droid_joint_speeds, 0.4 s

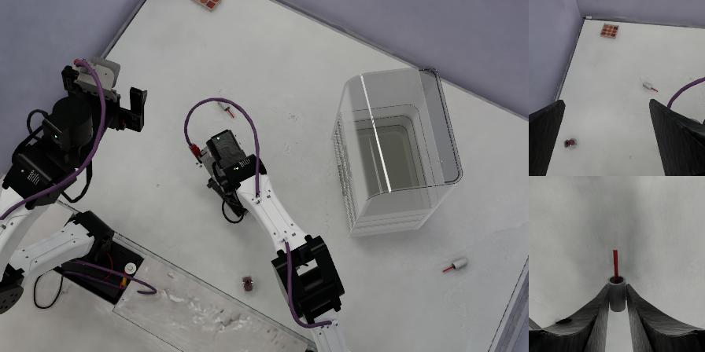R joints 58 125 102 -55 -5 -14, 233 68 53, 5 23 -97, 95 -32 -3, 15. L joints -12 45 73 -43 -21 -3, 247 314 379, 95 18 -24, 17 -98 -6, 86. Camera -108 -178 1449, 29 16 -94, 48 -88 0

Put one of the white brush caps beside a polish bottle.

[0.21, 0.08, 0.05, 0.03, 0.46, 1.08, 1.00, 0.00, 0.00, 0.00, 0.00, 0.00, 0.00, 0.00]
